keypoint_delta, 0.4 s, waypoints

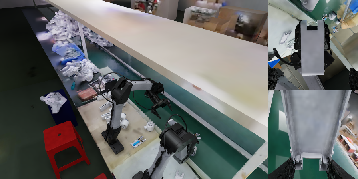R 269 800 633, -19 5 98, 76 -62 18, 40. L 206 732 679, 53 45 -72, 76 -62 18, 89. Camera 931, 0 61 79, 100 0 0

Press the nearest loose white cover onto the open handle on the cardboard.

R501499500531476507470526493 L505505494496503499502496499
